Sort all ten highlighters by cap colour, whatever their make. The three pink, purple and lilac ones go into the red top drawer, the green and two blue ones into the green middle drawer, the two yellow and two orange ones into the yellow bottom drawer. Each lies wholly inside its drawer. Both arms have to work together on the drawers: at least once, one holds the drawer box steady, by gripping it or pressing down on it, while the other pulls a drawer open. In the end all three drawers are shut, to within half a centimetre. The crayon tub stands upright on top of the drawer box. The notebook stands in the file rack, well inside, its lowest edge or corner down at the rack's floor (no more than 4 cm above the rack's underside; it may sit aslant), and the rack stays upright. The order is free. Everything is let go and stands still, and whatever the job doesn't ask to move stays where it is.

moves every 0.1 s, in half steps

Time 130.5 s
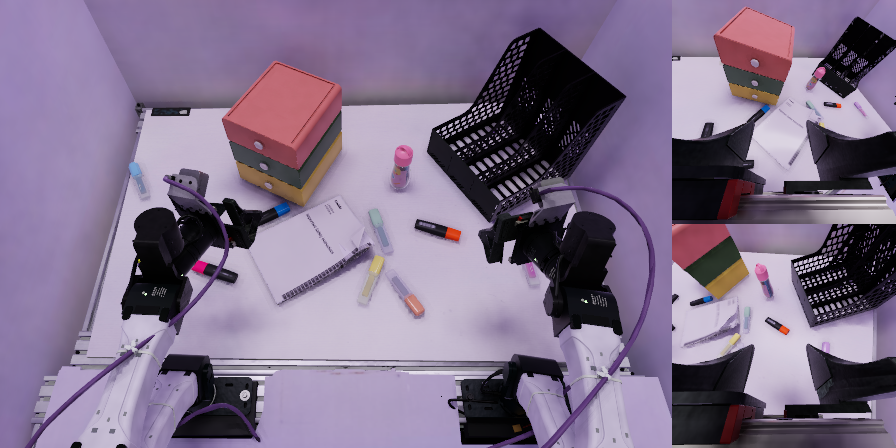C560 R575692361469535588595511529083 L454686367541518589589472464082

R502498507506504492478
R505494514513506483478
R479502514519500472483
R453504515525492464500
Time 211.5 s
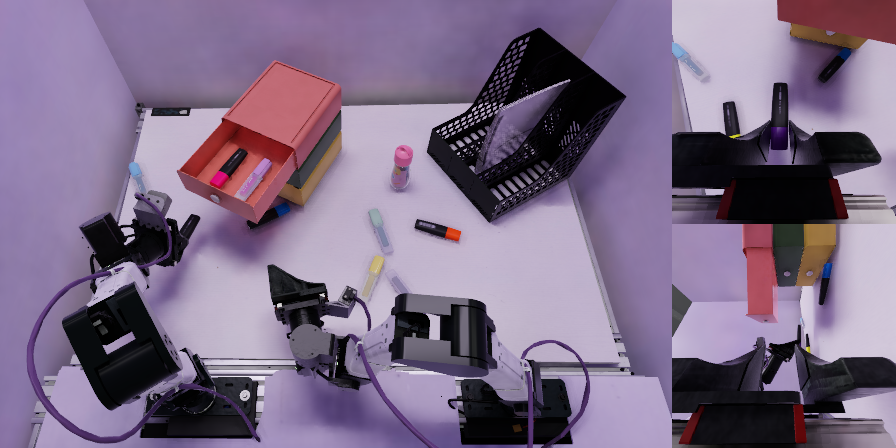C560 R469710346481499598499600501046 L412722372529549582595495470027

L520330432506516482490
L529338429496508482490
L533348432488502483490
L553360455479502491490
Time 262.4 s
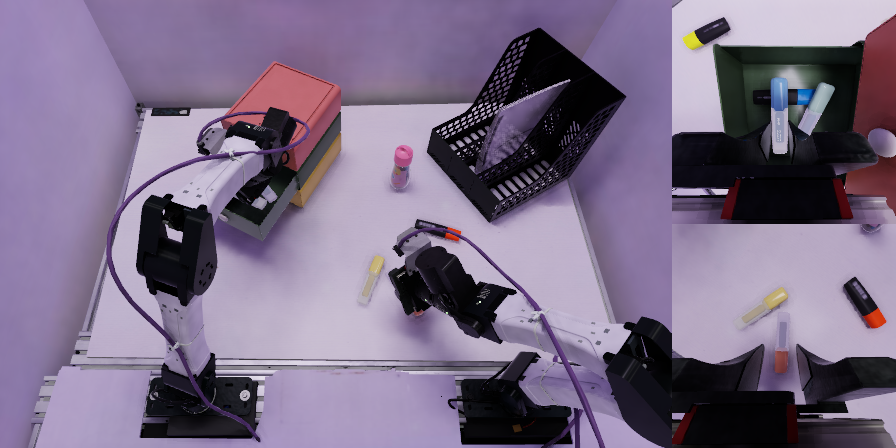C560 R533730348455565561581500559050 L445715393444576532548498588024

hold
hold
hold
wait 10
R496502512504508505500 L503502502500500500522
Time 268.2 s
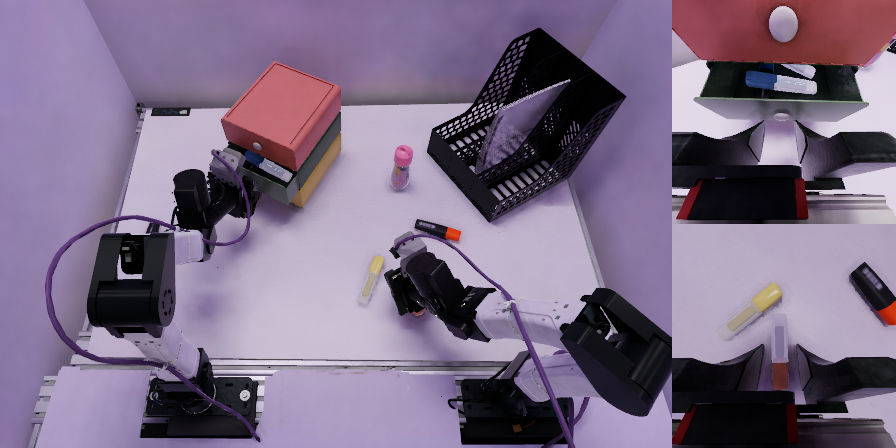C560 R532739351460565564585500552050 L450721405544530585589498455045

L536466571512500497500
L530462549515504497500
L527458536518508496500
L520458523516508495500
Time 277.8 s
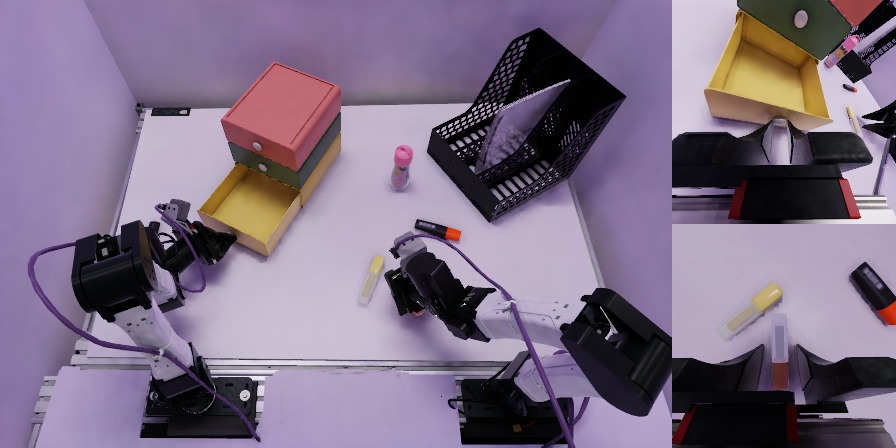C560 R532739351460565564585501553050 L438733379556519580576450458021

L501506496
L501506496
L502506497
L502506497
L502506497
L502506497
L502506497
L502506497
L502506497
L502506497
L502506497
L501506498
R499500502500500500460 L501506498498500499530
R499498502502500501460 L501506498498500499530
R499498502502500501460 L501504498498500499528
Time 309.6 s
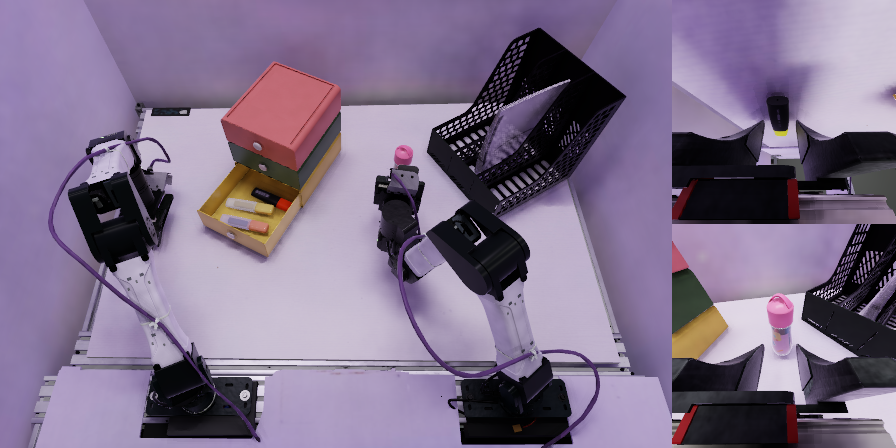C560 R534721411516497599599501484050 L387743378499599485600500491049

R502506501
R502506501
R502506501
R502506501
R502504501
R502504501
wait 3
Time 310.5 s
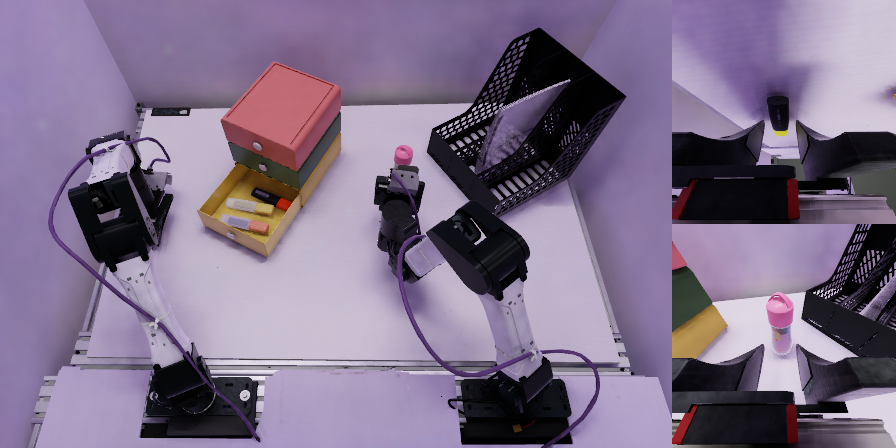C560 R534722411515498599599500485050 L387743378499599485600500491049

hold
hold
hold
R500500500502500501528 L506488495498502496500
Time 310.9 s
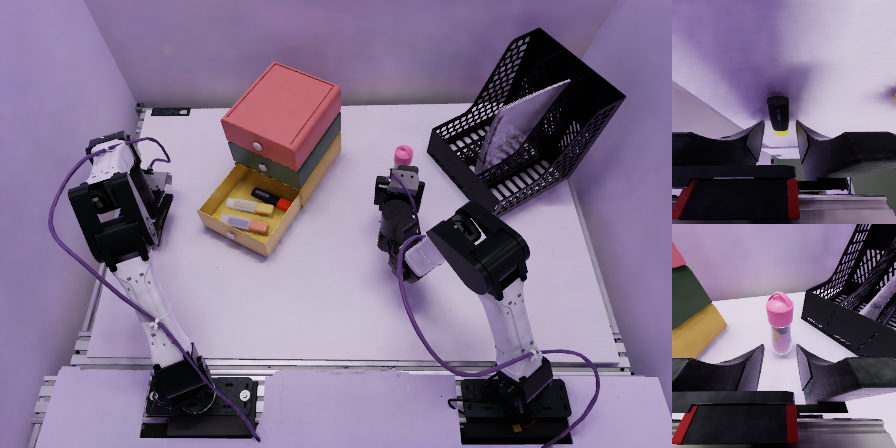C560 R534722411515498599599500485054 L387743378499599485600500491049

R500500500502500501528 L513474490496506489500
R500498500502500501520 L507456508512510494500
R500496500 L499444524526514500500
R496500512498496499500 L498440519536516503500
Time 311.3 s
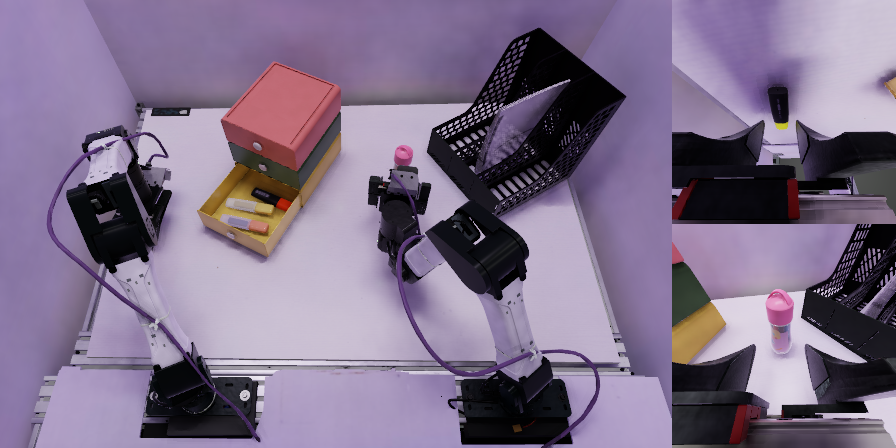C560 R534723411515499599599500485078 L386737380498599489599501488049

R490508523495490496500 L499440507539516502500
R496506550495492496500 L500464480529504495500
R501506571495494496500 L497486468522490492500
R505504575 L488518463515488491500
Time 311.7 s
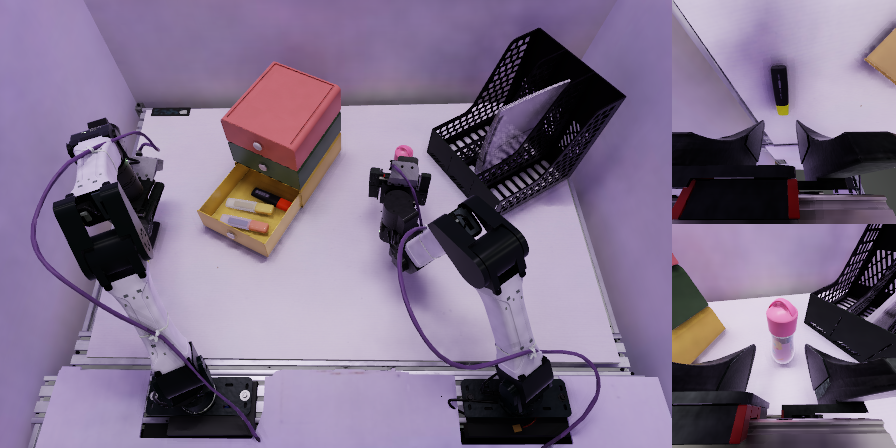C560 R535723419513499599599500487078 L386729377497600502599503487049

R507504569 L487538462509492495500
R507498546500500500500 L496540469504494495500
R506490532503504502500 L502534474498496496500
R502492517 L503522487
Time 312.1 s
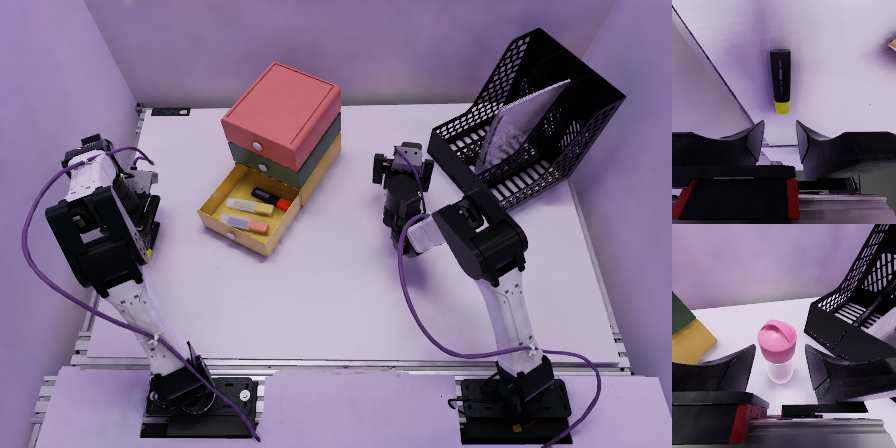C560 R537722426514498599599500486078 L385733371499600501600501490049

R498492509 L503514490
R499494504 L502514491
R500496503 L502514491
R500496503 L502514491
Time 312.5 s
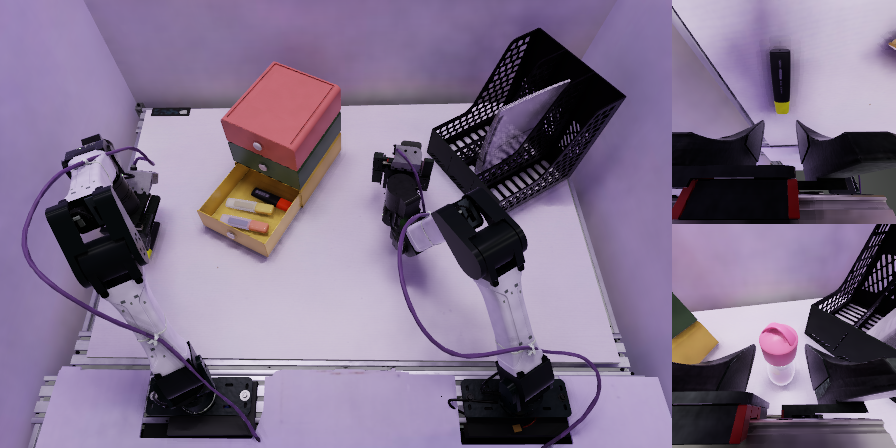C560 R537722427514498599599500486078 L385733371499600501600501490049

R500496503 L502514491
R500496503 L502512491
L500504497
L500500503
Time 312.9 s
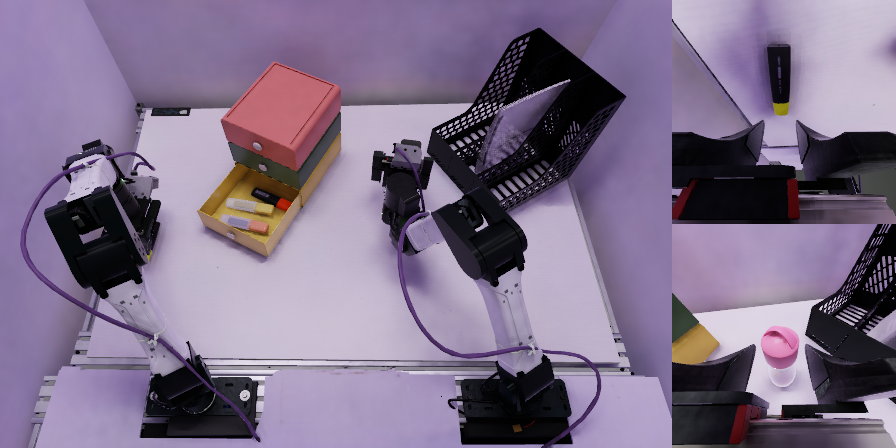C560 R537721427514498599599501486078 L385735370500600500600500491049

L502496504
L503496502
hold
hold
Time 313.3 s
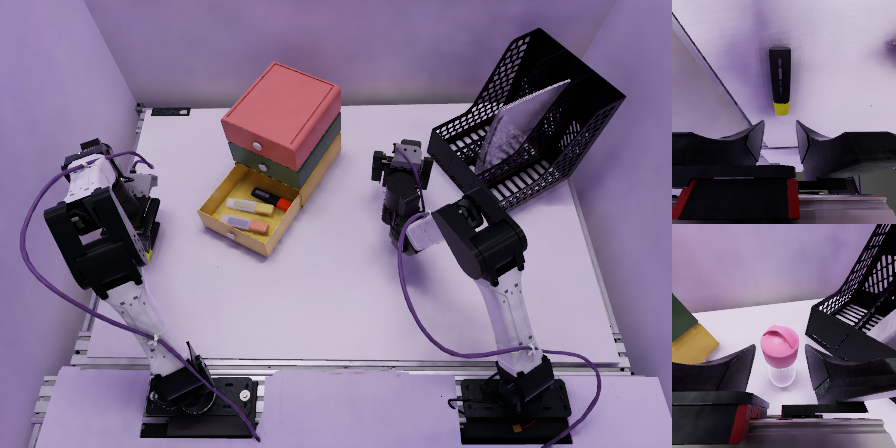C560 R537722427515498599599501485078 L385734370500600502600501491049

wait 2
L512498507498498496500
L523492516496494492500
L516500545504496495500
L503510575513500500500
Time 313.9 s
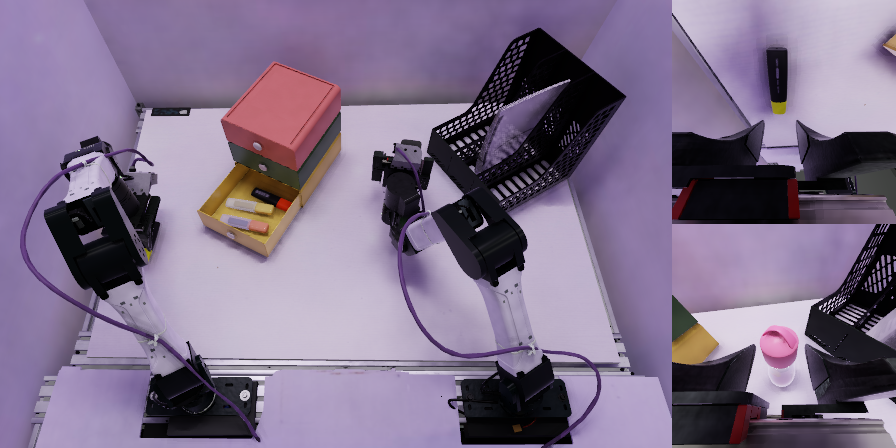C560 R537722427515498599599501485078 L387733372501600503600499493049

L492536572508498506500
L487562553501496508500
L490564533498498506500
L492554524498502506500
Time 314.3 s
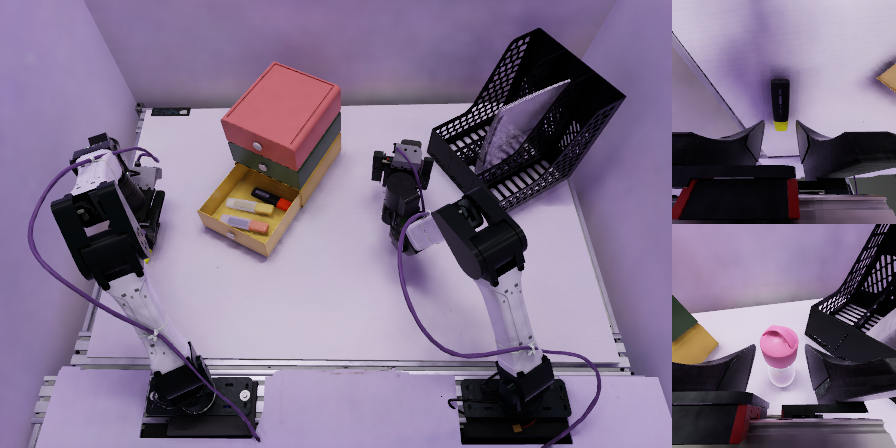C560 R537722427515498599599501485078 L386738378500600506600500493049

L497538510496504502500
L502534497490504500500
L505534491488502499500
L506532489487502500500
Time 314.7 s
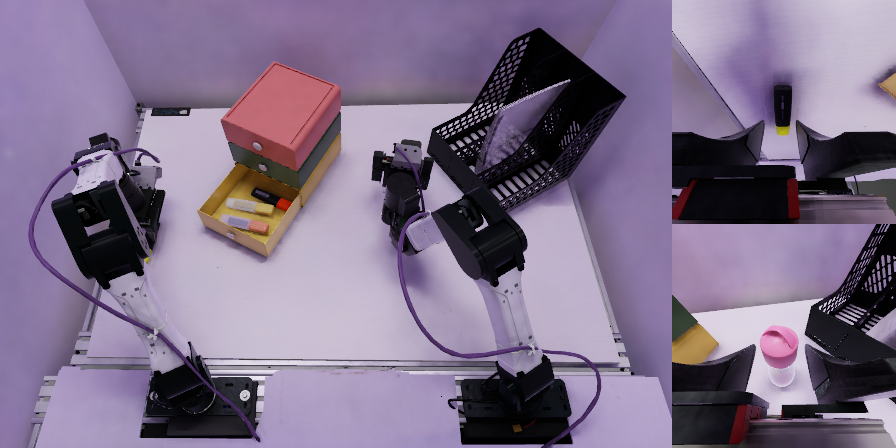C560 R537722427515498599599501485078 L386739379500600507600501493049

L505530491487502500500
L505528491487502500500
L505528491488502499500
L505528491490502500500
L503524492490502500500
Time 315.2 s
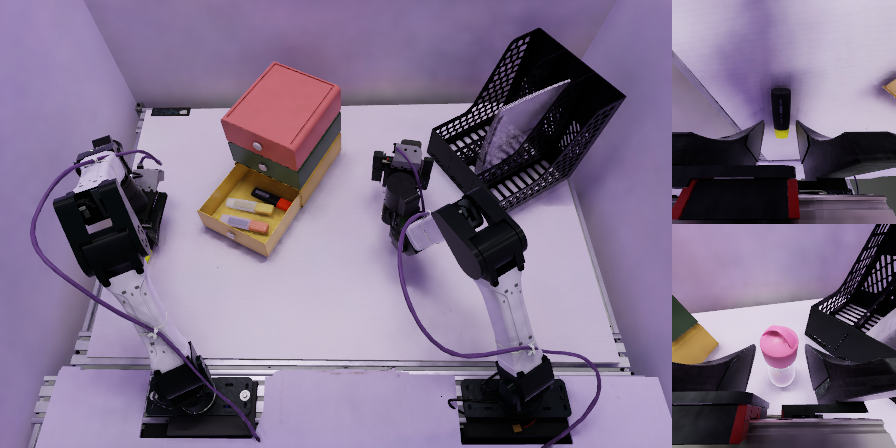C560 R537722427515498599599501485078 L386742379501600504600500492049

L501514496494502501500
L500504497
L497498500
L497496500
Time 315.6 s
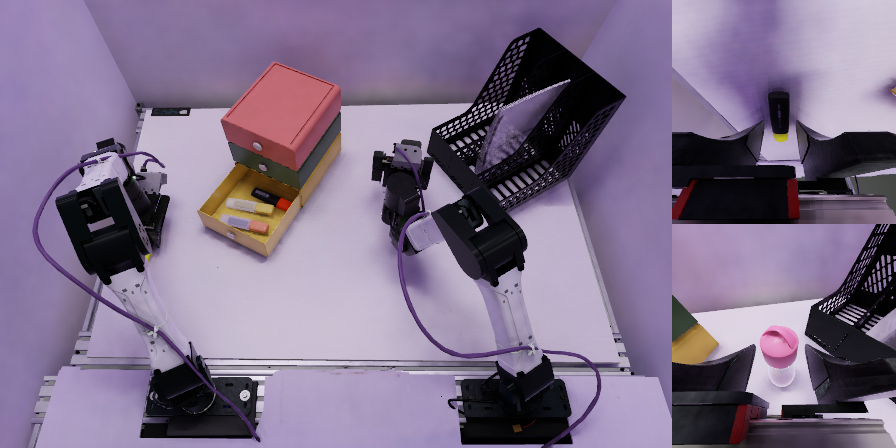C560 R537722427515498599599501485078 L387743378501600502600500492049

L497496500
L499496502
L499496502
L499496502
L499496502
L499496502
L500496503
L500496503
L500496503
L499496502
hold
L500496503
L500496503
L500496503
L499496502502500501460
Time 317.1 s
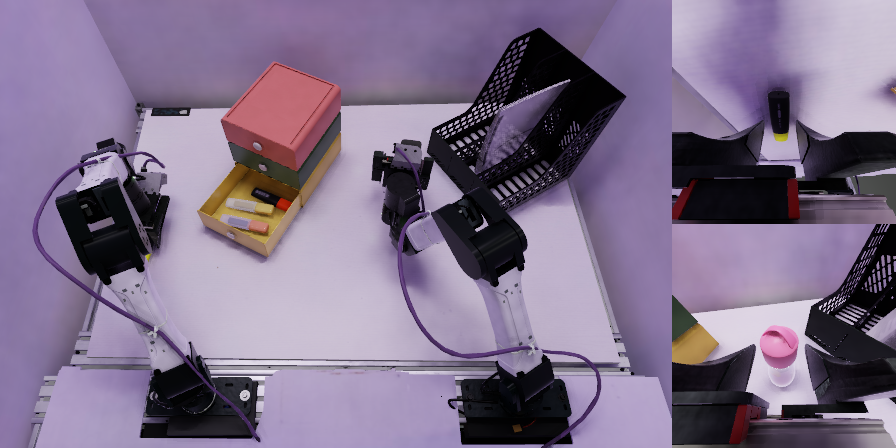C560 R537722427515498599599501485078 L387743378501600502600500491044

L499496502502500501460
L499496502502500501461
L499498502502500501474
L500498503502500501474
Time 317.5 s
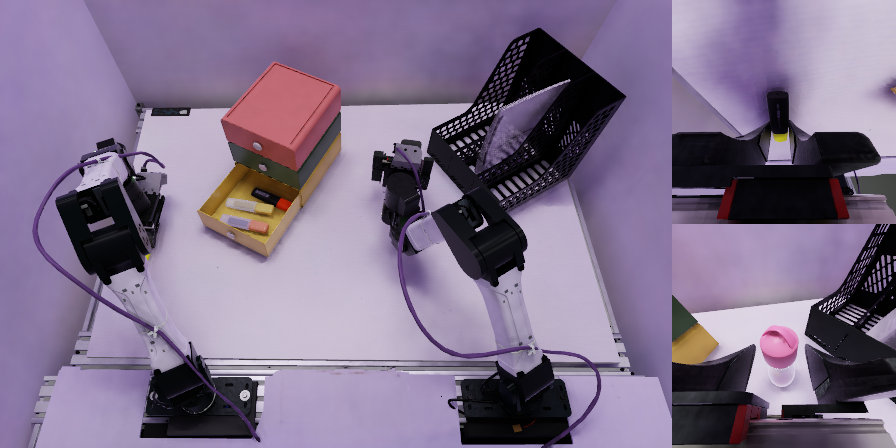C560 R537722427515498599599501485078 L387743378501600502600500491026

L500498503502500501474
hold
L500500500
L505500491496500499490
L508498483492500497490
L507484481492506497490
L505470481491510498490
L519436482497530500490
L532404484502546504490
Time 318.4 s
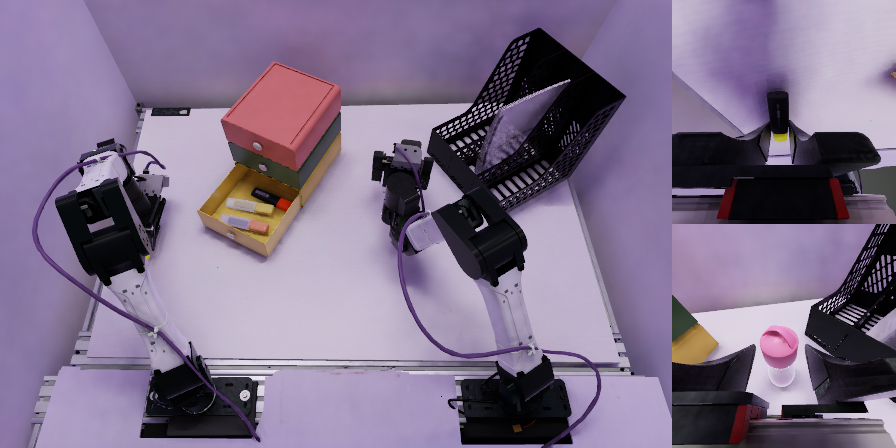C560 R537722427515498599599501485078 L388740376501600499599498485026

L559386490510566503490
L580388488513580503490
L590420494515588504490
L593452504516590505490
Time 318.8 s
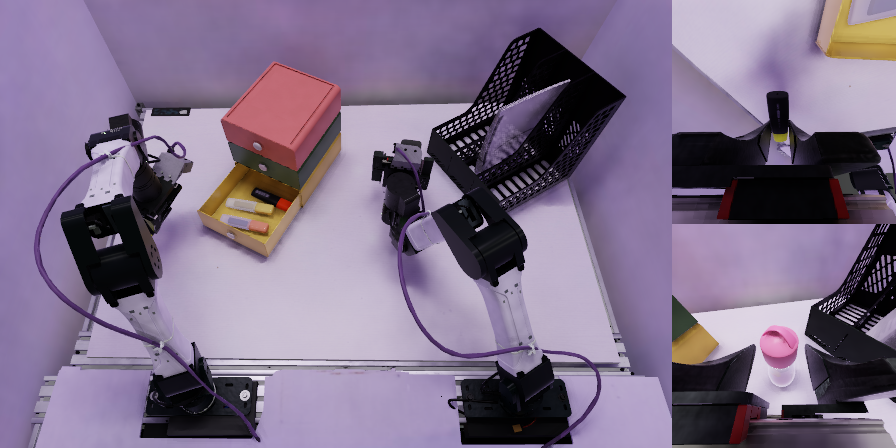C560 R537722427515498599599501485078 L399721377498599511586507450026

L594476509515590507490
L593484517515590507490
L592484528514588508490
L589482538513588513490
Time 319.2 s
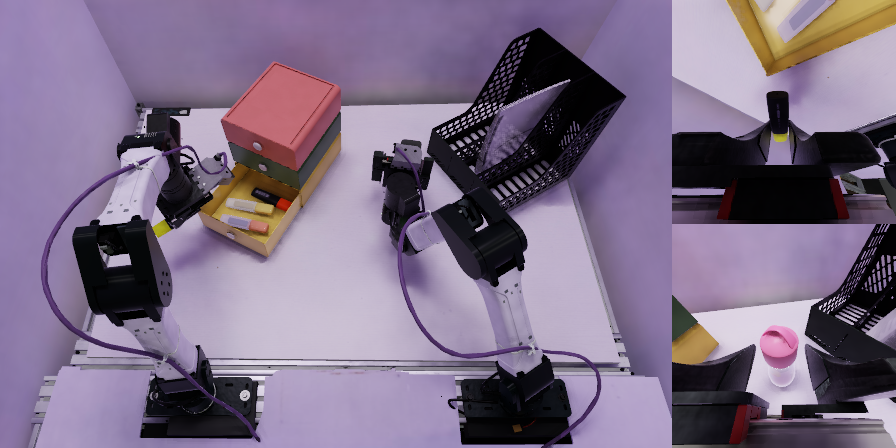C560 R537722427515498599599501485078 L414715379499598518556515419026

L583492549510582513490
L576500552509576515490
L562510550509564512490
L554516552507554511490
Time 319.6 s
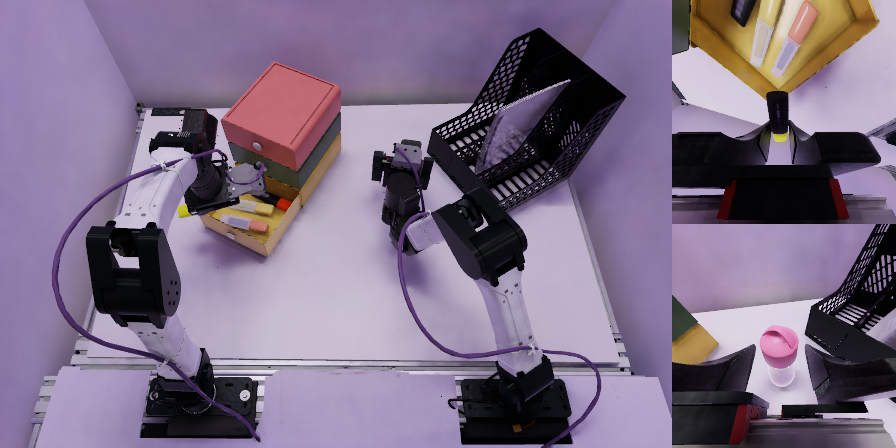C560 R537722427515498599599501485078 L428713385502597523521522405026

L545524550507546508490
L540530549505540506490
L536536545504534505490
L532540540502528504490
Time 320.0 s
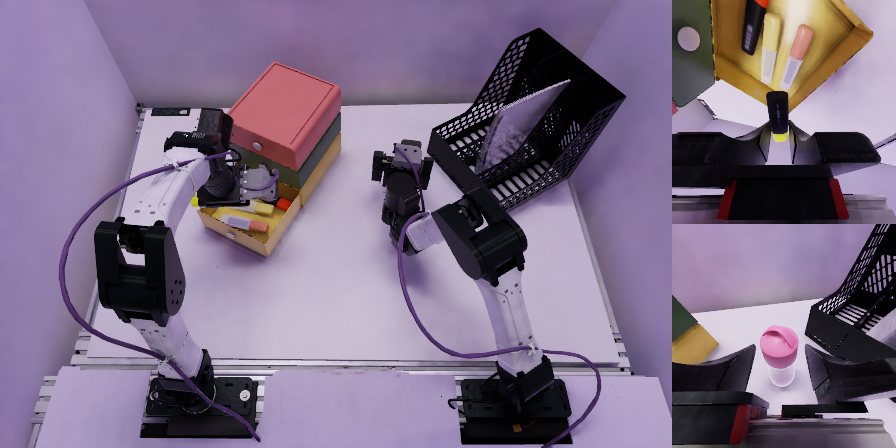C560 R537722427515498599599501485078 L434714389504597525503525403026

L529540538502524504490
L526542535500522503490
L526546532500522503490
L525550530500522503490
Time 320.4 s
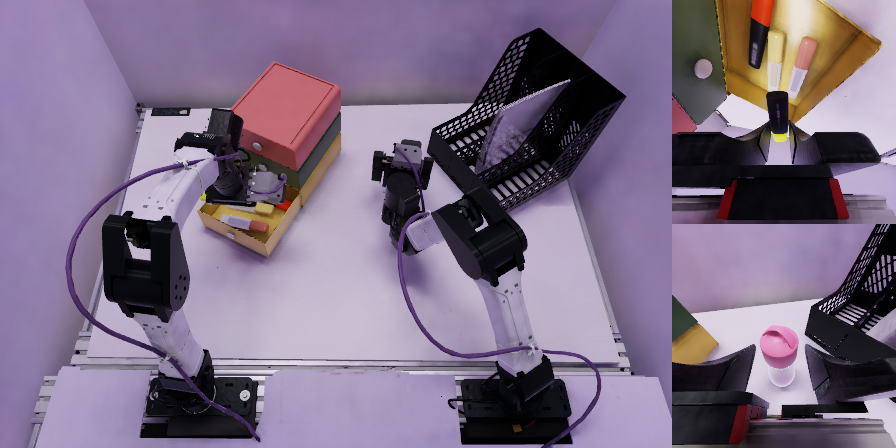C560 R537722427515498599599501485078 L437716393505596527492527404026

L526554528502522501490
L526560525499522502490
L524568521499522502490
L523570520497520500490
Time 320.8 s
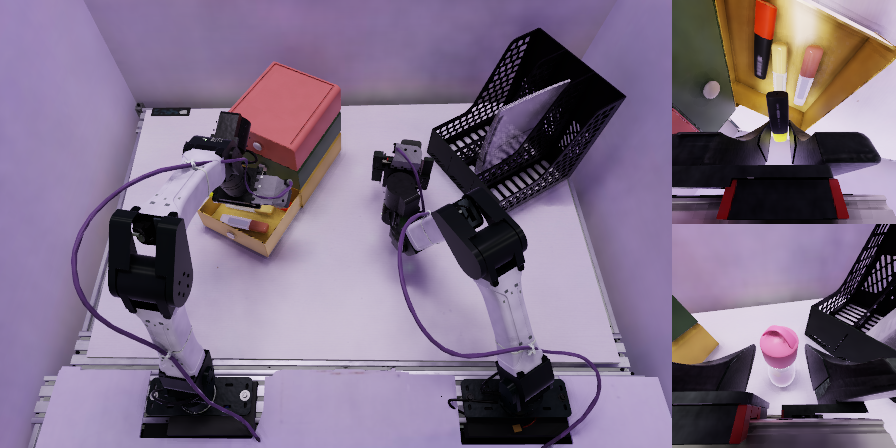C560 R537722427515498599599501485078 L440719396506596529483529406026

L519572517497518500490
L518570516497516500490
L516572512497508498490
L514576505495502496490
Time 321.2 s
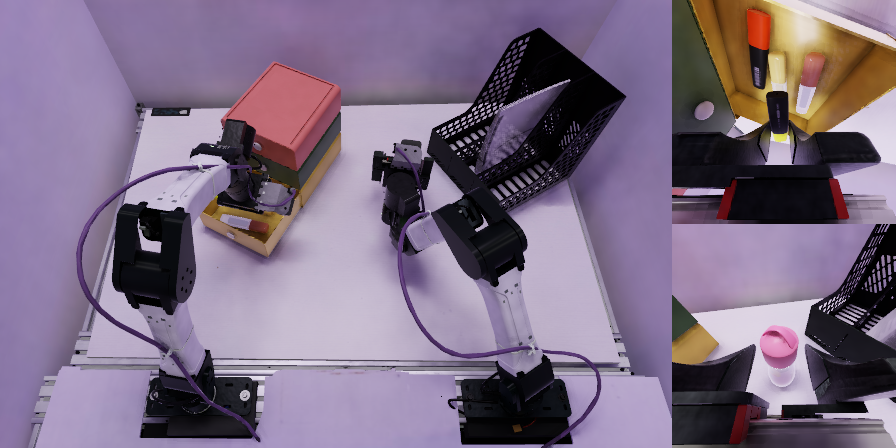C560 R537722427515498599599501485078 L441726398506595529477530407026

L509572495491498498490
L505570486487498497490
L505558486488498499490
L505548491490498497490
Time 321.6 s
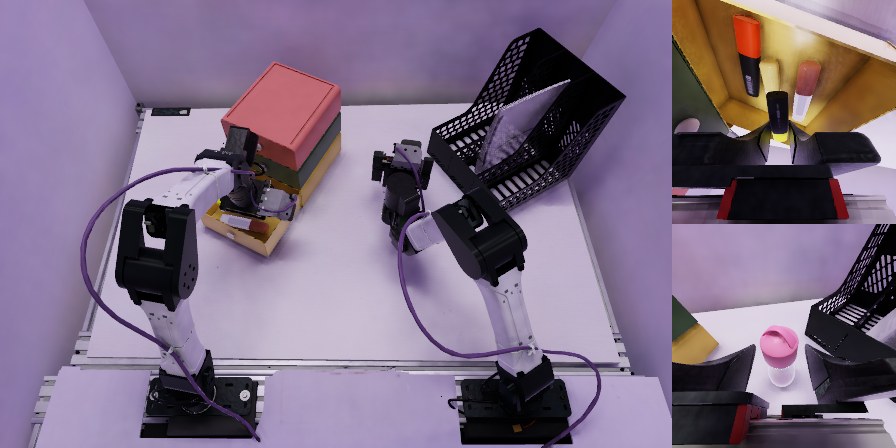C560 R537722427515498599599501485078 L442730397506596527476528407026

L505540494491498498490
L505538494492498497490
L505538494492498497490
L505538494492498497490
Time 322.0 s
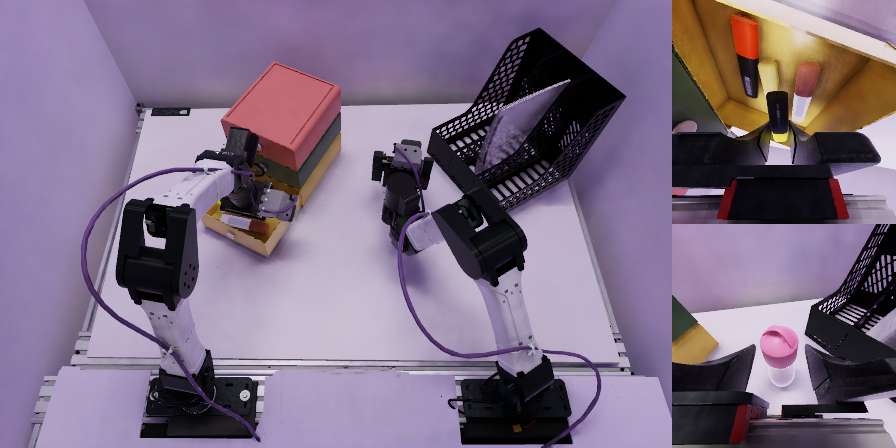C560 R537722427515498599599501485078 L442731397506596526476527407026

L505534494492498497490
L504524495494498498490
L504508498
hold
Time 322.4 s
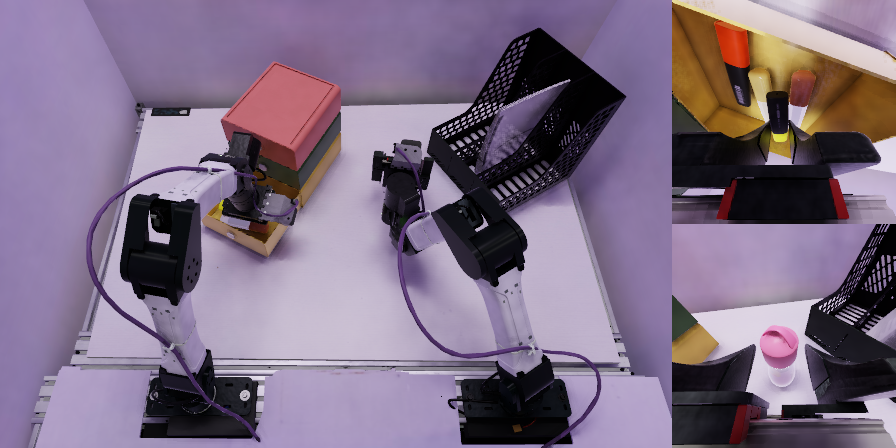C560 R537722427515498599599501485078 L442735396506597523477524406026

L503498500
hold
hold
hold
L500498500500500500520
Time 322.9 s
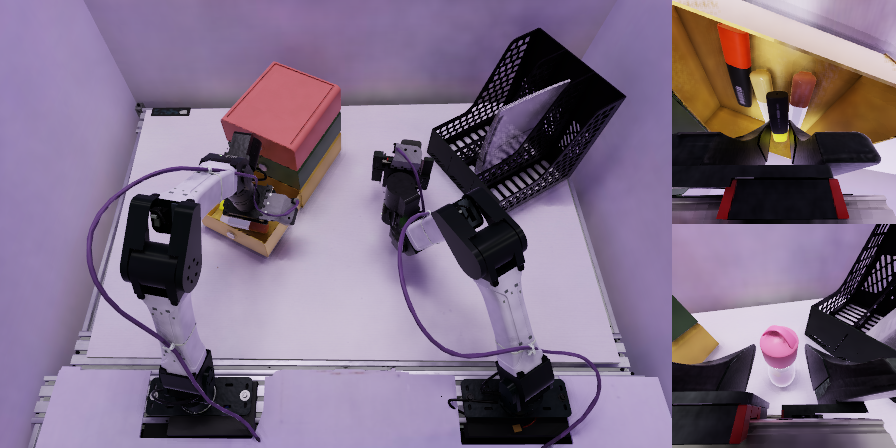C560 R537722427515498599599501485078 L442735396507597523477524406026

L500498500500500500520
L500498500500500500519
hold
hold
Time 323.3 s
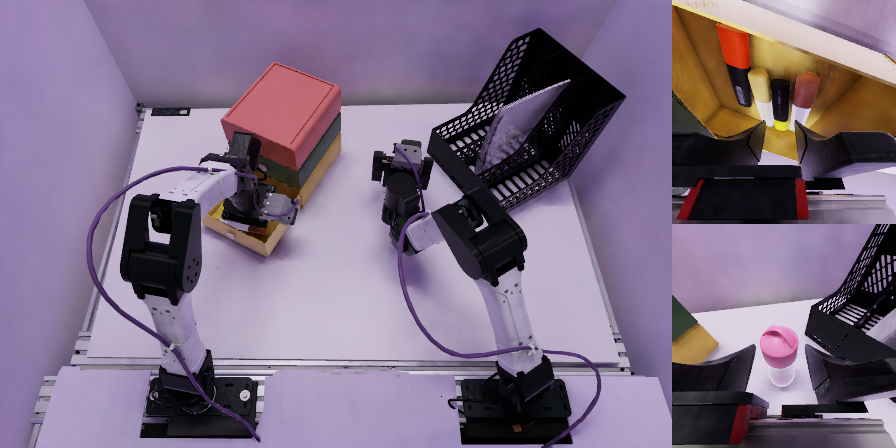C560 R537722427515498599599501485078 L442735396507597523477524406045

hold
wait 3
L503488487495496496500
L508478473489494491500
L510444470492484481500
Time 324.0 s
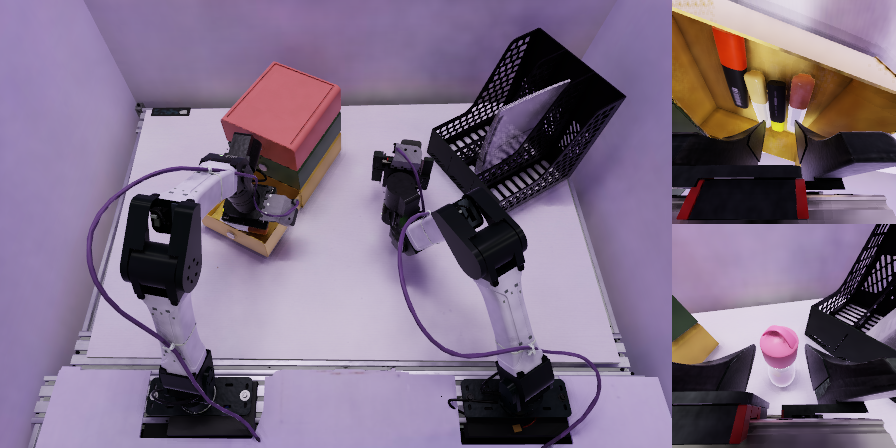C560 R537722427515498599599501485078 L443736394508598520479521405045

L511406476499476469500
L508376499517466455500
L507362518534460446500
L495380509535454441500
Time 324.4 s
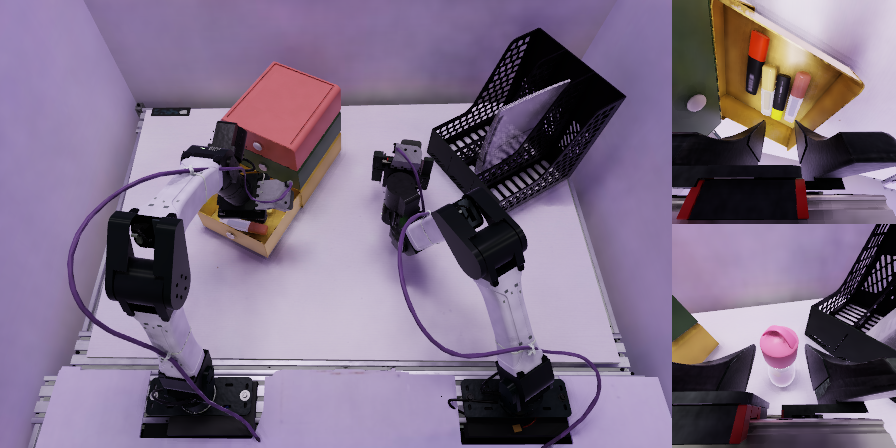C560 R537722427515498599599501485078 L444722392522593528498529404045

L493406492532456439500
L492444471525458438500
L491464463521460437500
L490476467522458436500
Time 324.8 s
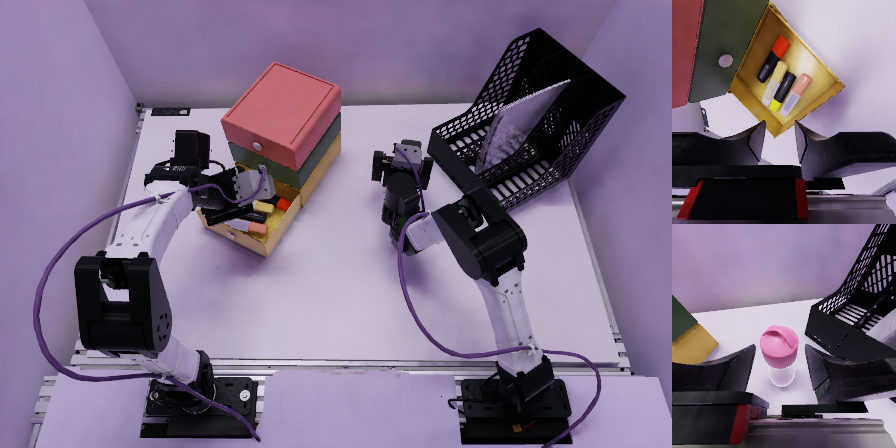C560 R537722427515498599599501485078 L441715385537582544528535411045

L491480473524458433500
L488494476524454430500
L489502479523452427500
L487514485523448427500
